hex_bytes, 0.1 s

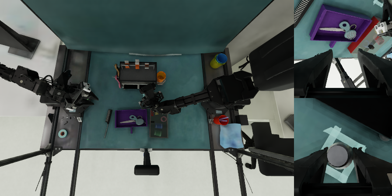R 15 753 171, -26 83 50, 88 -1 48, 31. L -262 572 105, 57 81 -9, 72 -45 53, 34. Camera 783, 1 98 21, 100 -1 0

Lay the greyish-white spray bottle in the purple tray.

80B7BC79382E780889FFF8008008008008008007EC
